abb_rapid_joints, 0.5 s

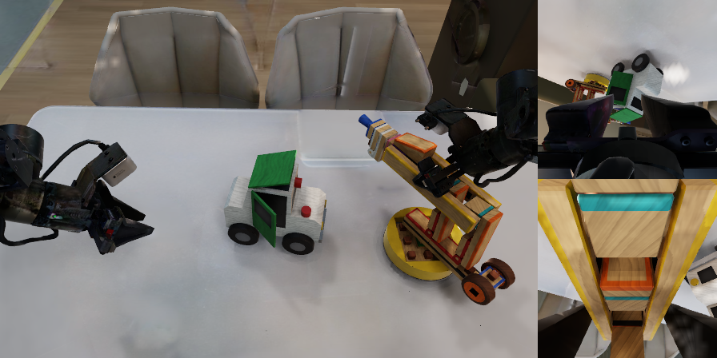R joints -15 110 61 -14 -20 -37, 418 -302 186, 45 23 -86, -45 90 0, 67. L joints 5 112 60 -30 46 61, 355 177 206, 18 -70 -69, 85 46 -24, 34. Camera 5 27 702, 64 -7 -76, -11 -99 0
T_ROB_R: MoveAbsJ [-15.4,109.9,61.4,-14.4,-19.5,-37.4], vmax, fine, tool0;
T_ROB_R: g_MoveTo 67.3;
T_ROB_L: MoveAbsJ [5.4,111.6,60.0,-30.0,45.6,60.7], vmax, fine, tool0;
T_ROB_L: g_MoveTo 34.4;

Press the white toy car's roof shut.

T_ROB_R: MoveAbsJ [-16.6,111.4,64.1,-19.9,-23.8,-49.3], vmax, fine, tool0;
T_ROB_R: g_MoveTo 27.0;
T_ROB_L: MoveAbsJ [-4.0,113.3,66.9,-27.7,41.8,46.7], vmax, fine, tool0;
T_ROB_L: g_MoveTo 17.7;
